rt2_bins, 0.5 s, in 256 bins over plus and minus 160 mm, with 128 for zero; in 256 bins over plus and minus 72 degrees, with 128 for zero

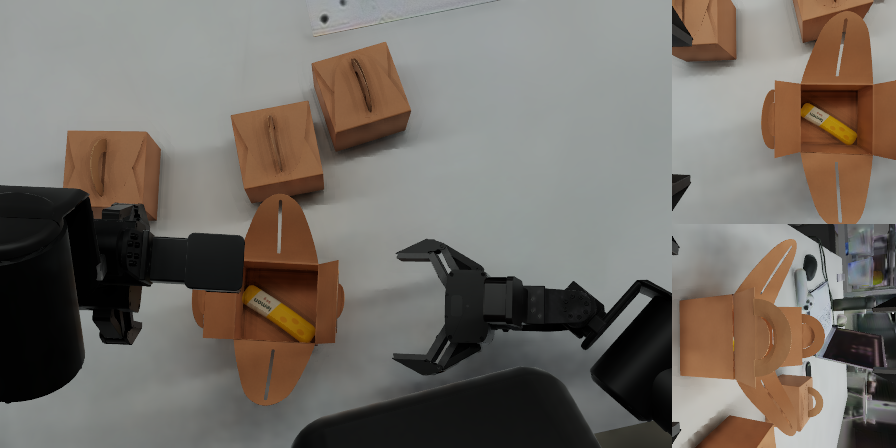R 209 -32 91, 24 92 -31, 97 -25 0, 107. L 280 218 218, 1 1 -100, -97 24 0, 90. Camera 148 39 1050, 17 -4 -98, -20 -98 0

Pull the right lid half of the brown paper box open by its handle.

0 128 128 130 128 128 128 0 130 134 128 128 128 128 39
